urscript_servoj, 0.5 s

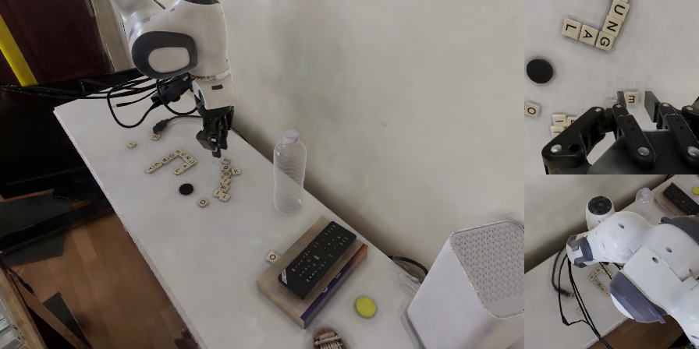R joints 6 45 -11 -117 25 160 45, 557 -70 41, 0 1 -100, 94 35 0, 30. Camera 177 -588 575, 51 50 -70, 69 -73 -3
servoj([0.1128, 0.7784, -0.1966, -2.0464, 0.4417, 2.7930, 0.7843])
rq_move(169)

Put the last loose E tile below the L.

servoj([0.1116, 0.7915, -0.1939, -2.0399, 0.4467, 2.7988, 0.7819])
rq_move(170)
